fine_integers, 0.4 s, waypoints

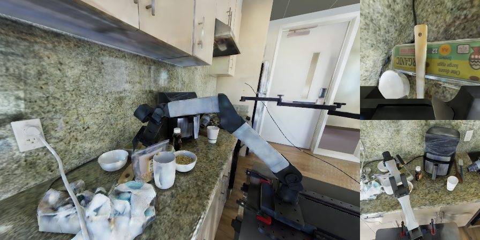R 577 172 85, 59 -11 -80, -74 -48 -47, 55. Camera 127 526 392, 52 -81 -26, -84 -54 2
57690,17191,8498,-23746,14582,-8624,5515

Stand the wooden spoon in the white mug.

59621,16755,4736,-23784,14552,-8538,5520
